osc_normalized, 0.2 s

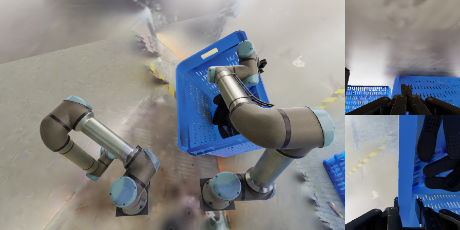R 609 -505 646, 31 -53 -79, 2 84 -55, 28. L 324 175 142, 7 -89 -44, 100 8 0, 2. Camera -154 12 1458, 52 -2 -85, -5 -100 -1

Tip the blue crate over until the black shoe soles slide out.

[0.002, 0.182, 0.022, -0.052, 0.018, -0.015, 0.38, -0.017, -0.005, -0.038, -0.007, -0.014, -0.018, 0.96]
